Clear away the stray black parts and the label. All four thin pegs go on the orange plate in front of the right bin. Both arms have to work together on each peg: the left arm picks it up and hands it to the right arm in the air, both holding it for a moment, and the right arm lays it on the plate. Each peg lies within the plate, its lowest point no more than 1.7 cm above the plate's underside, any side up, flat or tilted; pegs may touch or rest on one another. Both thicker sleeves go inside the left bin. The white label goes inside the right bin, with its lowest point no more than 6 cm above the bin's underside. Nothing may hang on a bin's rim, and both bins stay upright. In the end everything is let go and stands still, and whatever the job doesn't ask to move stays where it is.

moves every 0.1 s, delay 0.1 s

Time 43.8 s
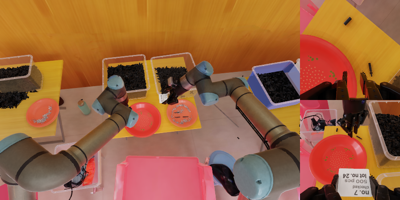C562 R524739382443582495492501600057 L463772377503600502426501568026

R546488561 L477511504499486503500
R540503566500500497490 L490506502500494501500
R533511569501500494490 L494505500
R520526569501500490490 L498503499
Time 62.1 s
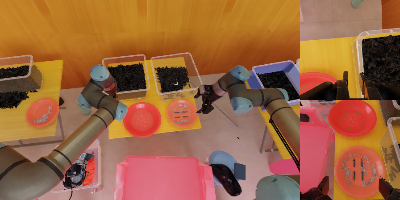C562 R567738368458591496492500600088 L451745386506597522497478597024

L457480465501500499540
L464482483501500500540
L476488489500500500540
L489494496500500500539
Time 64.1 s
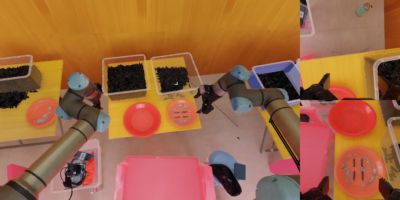C562 R567738368458591496492500600088 L435738374506597523497477597087

done
